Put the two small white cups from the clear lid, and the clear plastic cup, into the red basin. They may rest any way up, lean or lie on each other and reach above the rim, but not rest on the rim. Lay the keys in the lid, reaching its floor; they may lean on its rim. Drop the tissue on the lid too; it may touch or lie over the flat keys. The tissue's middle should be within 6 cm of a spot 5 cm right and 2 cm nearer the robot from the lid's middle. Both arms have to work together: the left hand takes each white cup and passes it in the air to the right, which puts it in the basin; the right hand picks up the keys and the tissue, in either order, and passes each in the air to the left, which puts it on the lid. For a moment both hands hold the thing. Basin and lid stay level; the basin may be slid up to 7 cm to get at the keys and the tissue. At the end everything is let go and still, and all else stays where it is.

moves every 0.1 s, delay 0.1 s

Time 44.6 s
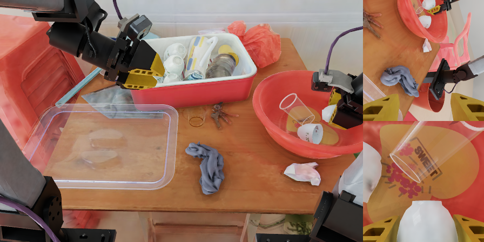C544 R587617372469594516532494595045 L487577361588546492538420454044

R491511487494500504512
R491511487494500504500
R492510488495500504500
R493507490496500504500
R495491494498504503500
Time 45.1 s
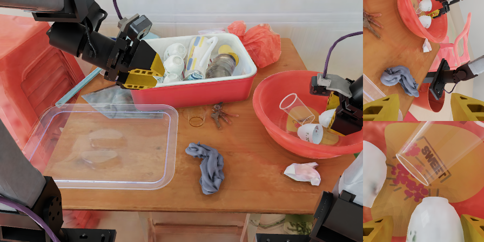C544 R586619370467594513532498595057 L487577361588546492538420454044

R497476497500508503500
R496461498501513503500
R494447499503516504500
R494441502505517503500
R485442504506520504500
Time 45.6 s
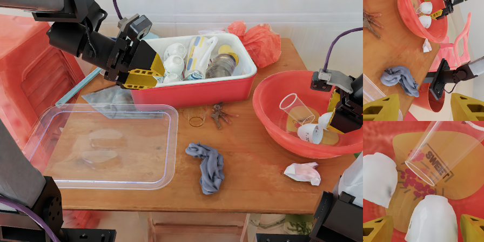C544 R585614369467593515541500591057 L487577361588546492538420454044

R476447504506523505500
R477460502505518505500
R467472501504517506500
R462482501503518506500
R455487504505519505500
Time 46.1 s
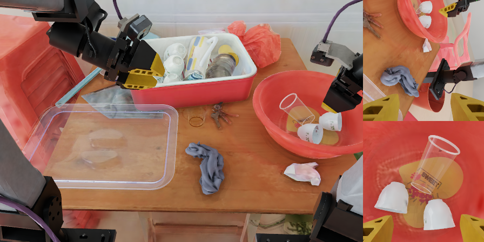C544 R578601369470592525560498580057 L487577361588546492538420454044

R456484511508520503500
R461483516510521502500
R464485518511522501500
R466487518510523500500
R466486518511523500500
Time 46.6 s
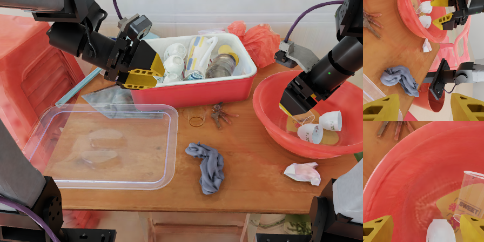C544 R557601366470591529574502567057 L487577361588546492538420454044

R467484520512524500500
R467484521512525500500
R467483522512525501500
R467483523513525501500
R468487524514527502500
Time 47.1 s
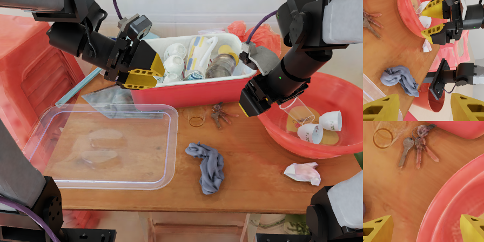C544 R539602366477591536585501552057 L487577361588546492538420454044

R471489524514526502500
R482488524514523502500
R489493526513521503500
R492499525512519502500
R491501523511516502500
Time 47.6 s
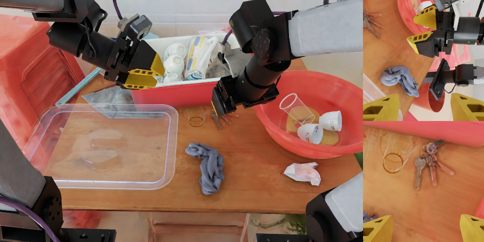C544 R528604368486589544595499533057 L487577361588546492538420454044

R490498522512513502500
R493493522512511502500
R494492521512510502500
R495492521511508502500
R496494519511507502500
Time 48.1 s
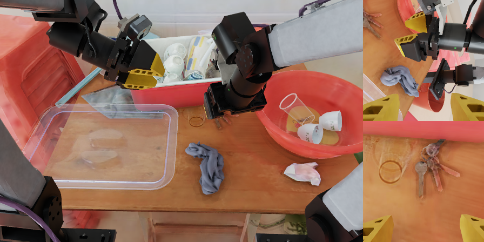C544 R525608370491588546598499522057 L487577361588546492538420454044

R496495519511507502500
R496495518510507502500
R496492518510506502500
R497488517510504502500
R498487516510503501500
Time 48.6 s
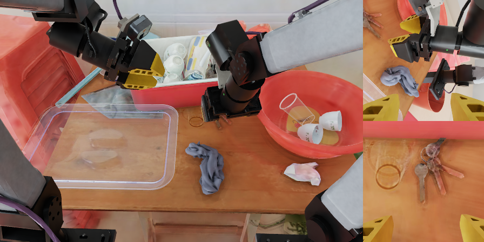C544 R524611371493588548599499517057 L487577361588546492538420454044

R498487515510503501500
R498487515509502501500
R498487514509502501500
R498488513508502501500
R498490510506501501500
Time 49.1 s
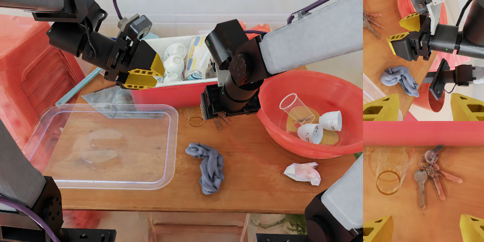C544 R523610373494586551599498515058 L487577361588546492538420454044

R498492507504501501500
R499494504
R499495502
R499496501
R499496501
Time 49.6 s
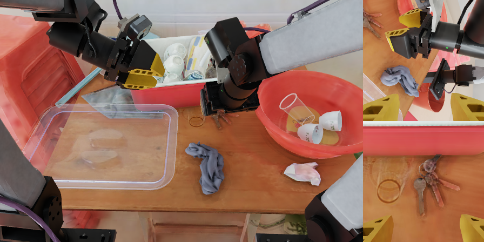C544 R523609374494584554599498514058 L487577361588546492538420454044

R499496501
R499496501
R499496501
R499497501
R499498501
hold
R499498501
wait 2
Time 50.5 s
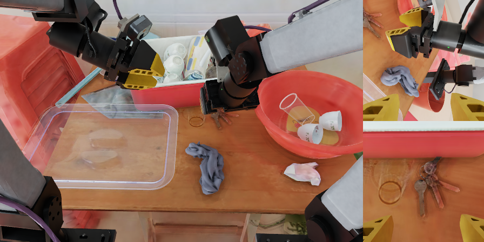C544 R523608375494583555599499514058 L487577361588546492538420454044

hold
R500501498
R500501498
R502511503
R503520507
R505529511
R505536511
R507537509
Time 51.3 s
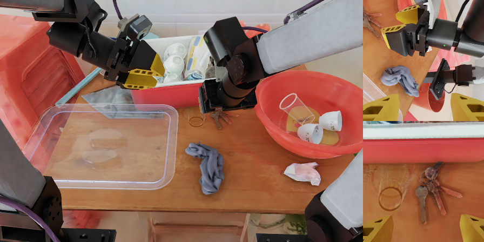C544 R523610377494583556599499513058 L487577361588546492538420454044

R505529505
R503526502
R502525500499497500500
R503527497498497499500
R504527496498497499500
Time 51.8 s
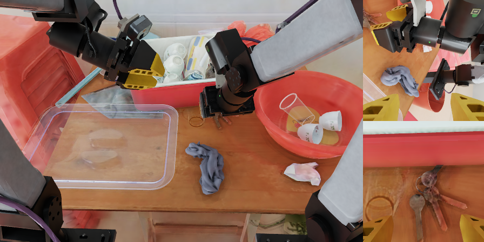C544 R523616380493582557599500512058 L487577361588546492538420454044

R504524496498498499500
R504523496498498499500
R504524495497498499500
R505525494497498499500
R505524494497498499500
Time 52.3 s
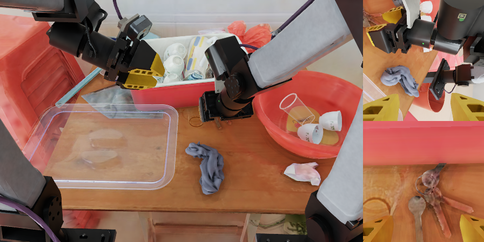C544 R523620381493582557599500513058 L487577361588546492538420454044

R505521493497498499500
R505518494497498499500
R505517494497498499500
R505517493497498498500
R506517493496498498500
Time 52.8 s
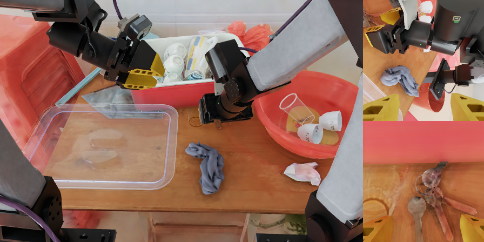C544 R523621381493581558599500513058 L487577361588546492538420454044

R505515493496498498500
R503508497
R500503498
R500503498
R501503498
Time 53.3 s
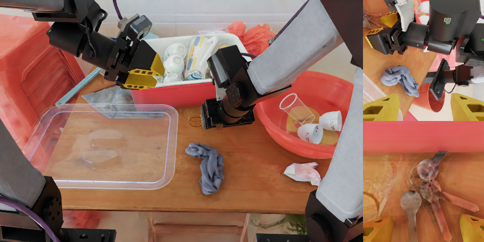C544 R524624380493583556599499514058 L487577361588546492538420454044

R501503497
R501503497
R501503497
R501503497
R501503497
R501503497
R501503497
R501503497499500500464
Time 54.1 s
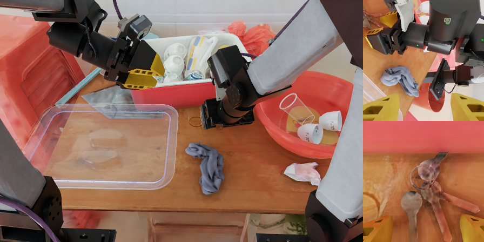C544 R524624380493582556599499515058 L487577361588546492538420454044

R501503497499500500464
R502503497499501499481
R502503497499501499482
R502503497499501499482
R502497489
R501491481
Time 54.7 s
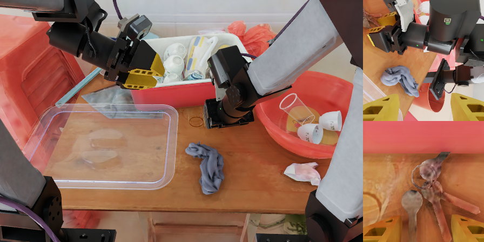C544 R524624380492582556599500515041 L487577361588546492538420454044

R500479473
R499466470
R495451474
R492440479503503501490
R493448487508496501490
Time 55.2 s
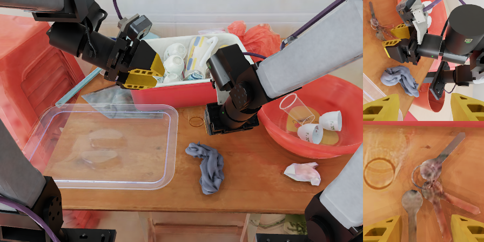C544 R523619369492585552598499518041 L487577361588546492538420454044

R493457496512490502490
R494466501516484502490
R493473499517479502490
R487470503519476504490
R483463510522475506490
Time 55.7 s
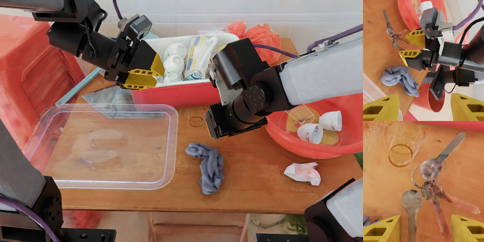C544 R523612362485582555594496533041 L487577361588546492538420454044

R479458513524474507490
R478458512525473508490
R479458510525472508490
R478457510526472508490
R477456509526471508490
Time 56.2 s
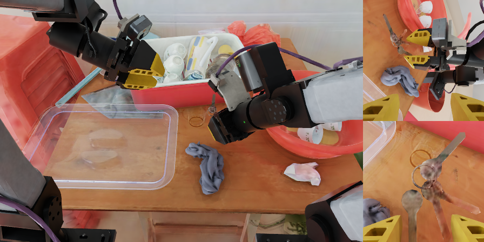C544 R521609360466574558582493557041 L487577361588546492538420454044

R477455508527471508490
R478454507527471508490
R478454505527471508490
R478453504528470508490
R478454503528470508490
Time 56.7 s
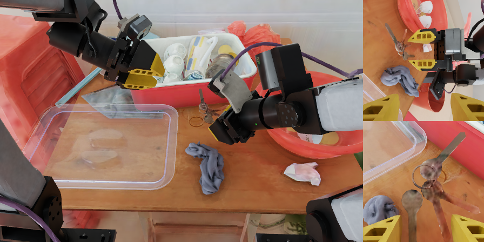C544 R518605360446563555562486577041 L487577361588546492538420454044

R479455501528470508490
R480456500527469508490
R482461499524473507490
R484463500522476506490
R485462503520482506490
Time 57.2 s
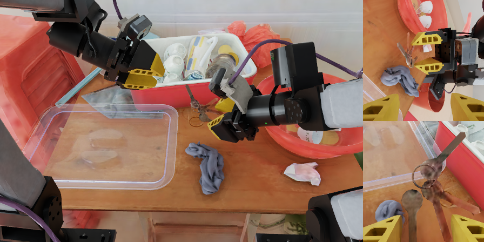C544 R514600357427552545538476589041 L487577361588546492538420454044

R488463507518488505490
R490464510516492505490
R492465512515495505490
R493465512514496505490
R493466512513496505490
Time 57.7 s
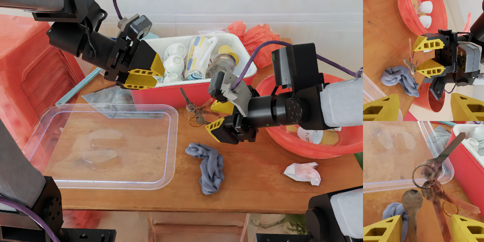C544 R512599356422548540530472591041 L487577361588546492538420454044

R494470511512497504490
R496478507508498503490
R499488503505499502490
R500495500
hold
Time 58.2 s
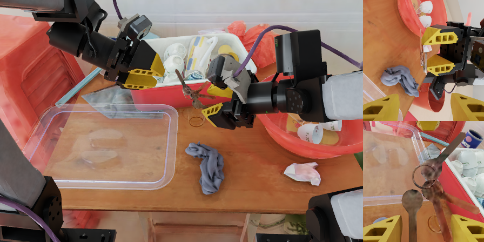C544 R510591359419540542528463589041 L487577361588546492538420454044

hold
R501503500
R501503500
R501503500
R500503499
R500503499
R500503499
R500503499
R500503499
R500503499 L510505499
R500503499 L519510498
R500502499 L529517496
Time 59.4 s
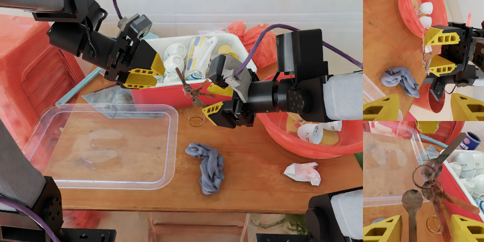C544 R510590359419540543528463588040 L488577362588546493538420454044

R500503499 L536521492
R500503499 L536519495
R500502499 L535514499503497500500
R501502500 L529508502504497499500
R501502500 L523505503504497499500
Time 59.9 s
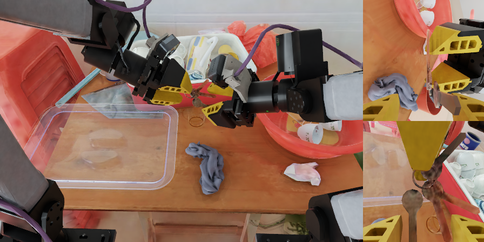C544 R510590359419539543528463588040 L501586359587547489538418457044

R501502500 L514501503504497499500
R500502499 L507501502503498499500
L503501499502499500460
L502501497502500500460
L502501496502500500478
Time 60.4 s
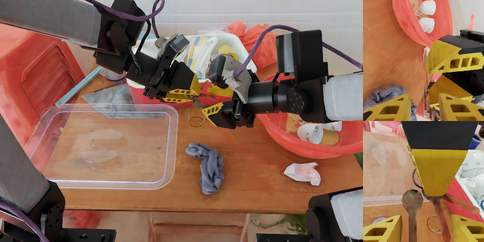C544 R511591359419540543528463589040 L506586360588546492538419457015

L501503497502499501492
L501502497502500501492
R500498501 L500501498502500501492
R500498502
R500498502
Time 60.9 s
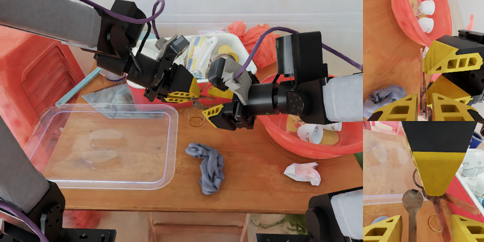C544 R511591358419540542528463589040 L506587360589546492538419456009

R500498502499501500522
R500498502499501500522
R500498501499501500517
R500498502 L500496500
R500498502 L500495500
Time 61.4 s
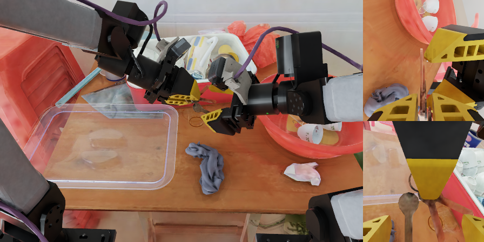C544 R511591359419540543529464589061 L506588360587548493541420456009

R500498501 L500495500
R511497496 L491492501
R522496492 L481488502
R529496486497503500506 L470489504497498498492
R528497479496504500506 L463489505495496499492
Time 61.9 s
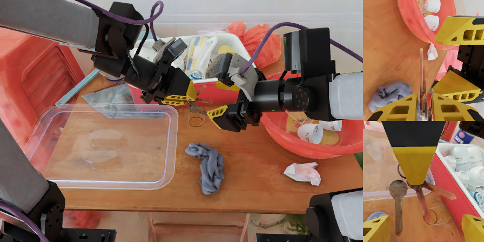C544 R516590360422541547533463587062 L503588360587549494542421456009

R522502474491508501506 L463494504493494499492
R519508473487512501500 L464500503491493499492
R518517473483516502500 L465504502489493499492
R521526474478521502500 L465507502488492499492
R523531474476524502505 L465511502487492499492
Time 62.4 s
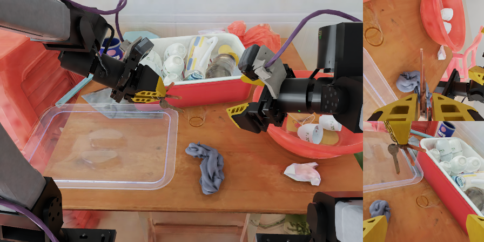C544 R525584355429541558546465581069 L487589364586551502548420465009

R524531476475525502505 L465514503485492499492
R526532476475526501505 L465516503484492499492
R527533477475527501500 L465515503485491499492
R527533476475527501500 L467517503485491500492
R527530477477527501500 L468521503485490500492
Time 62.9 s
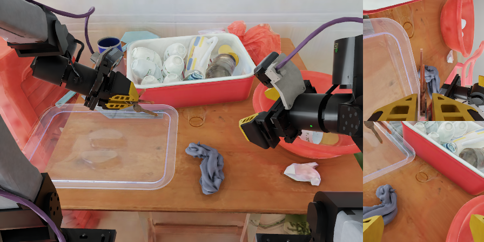C544 R533587348447551568569480569076 L472595367585552509553417482009

R528528477478527501505 L477530501484490501492
R528524478479527501505 L485537499483489502492
R528521478480527500505 L494539496485491502492
R528517479482527500500 L496540496486491501492
R527516479483527500500 L497535499489493501492
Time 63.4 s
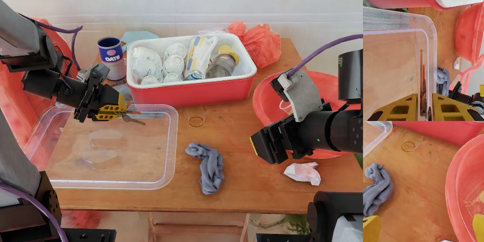C544 R543594341468566568588494547082 L465604367583555512555417498009

R527517480483527500500 L497530500491495500492
R527518481483527499505 L497522500493497500492
R526518482483527499505 L498516498493498500492
R526519483483527499505 L498512496493498500516
R525521484483527499500 L499511495493498499516
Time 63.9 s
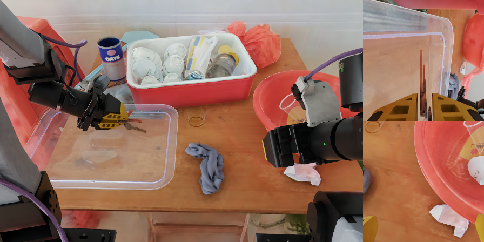C544 R552599336488577562599501517087 L465610369582556513556417501010

R525522485483527499500 L490510493492498499515
R524523486483527498500 L481509491492498499500
R521521488485523498500 L476499490494500499505
R519519489487520498500 L477486491497504499500
R513514491492513498500 L490471492502509498507
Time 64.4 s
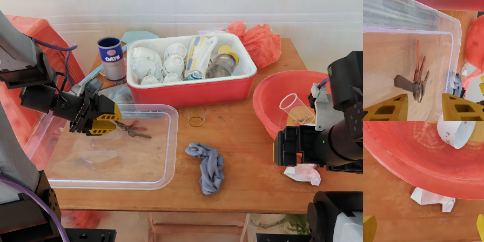C544 R559605332505588548599502487089 L459612368581556515556417504028

R509510492495508498500 L502462490503513497505
R506509493496505498500 L509464487501513496500
R505509493496503498500 L518460486503513495500
R505509493496502498500 L527457485505513495500
R504509493496501498500 L525464486504511495500
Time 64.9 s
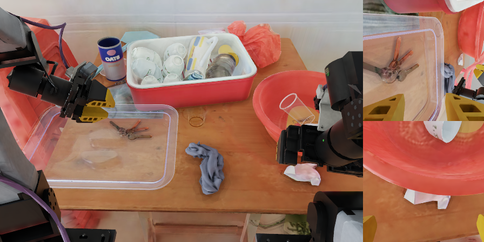C544 R561606332508589545598502479089 L458602368583555509555417491034

R503509493496501498500 L527464489505509494507
R502508494496500499500 L529467490504508494507
R501505495497500499500 L535464489505510494507
R500503497 L537461489506510493500
R500502497 L536461491506509493505
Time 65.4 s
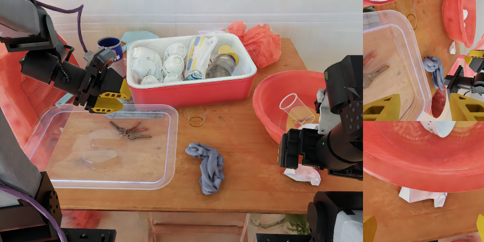C544 R562608331510590543597499478089 L469593365585553502552418474043

R500502498 L533463492505508493500
L525470495503506494500
L521472497503504494500
L518475498502503495500
L518475498503504495500
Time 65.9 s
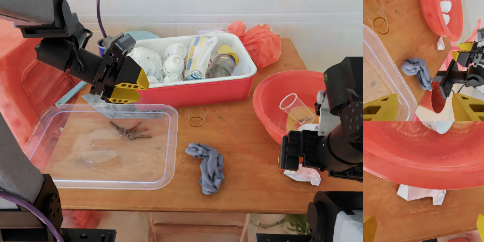C544 R562608330511590542597499477089 L479586362586550496546419463046

L517475500504504495500
L514477501504503495500
L513478500503502496505
L512479500504502496505
L512478501504502495500
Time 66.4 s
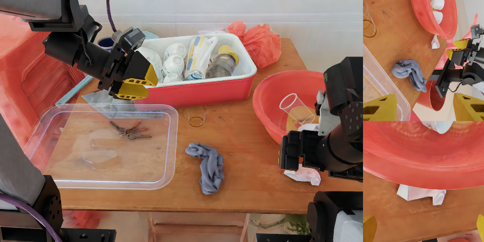C544 R562608330511590542597499477089 L484583361587550493543419459050

L512479501504502495500
L511480502504502495500
L509481502503501496500
L507482502503501496500
L505483502503500496500
